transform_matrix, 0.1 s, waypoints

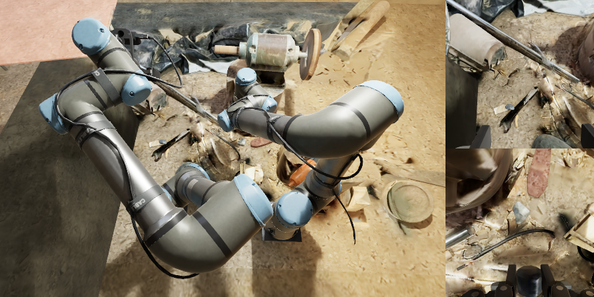R 451 -61 253, 0 0 -100, -90 -44 0, 27. L 379 296 597, 46 -3 -89, -3 -100 1, 88. Camera -197 4 1206, 47 1 -88, 3 -100 1
right matrix: 0.443 -0.897 0.001 0.451 -0.897 -0.443 -0.003 -0.061 0.003 0.000 -1.000 0.253; gripper: 0.027
left matrix: 0.887 -0.030 0.461 0.379 -0.020 -0.999 -0.027 0.296 0.462 0.014 -0.887 0.597; gripper: 0.088

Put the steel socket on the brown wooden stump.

right matrix: 0.153 -0.988 -0.001 0.430 -0.988 -0.153 -0.002 -0.163 0.002 0.001 -1.000 0.276; gripper: 0.000
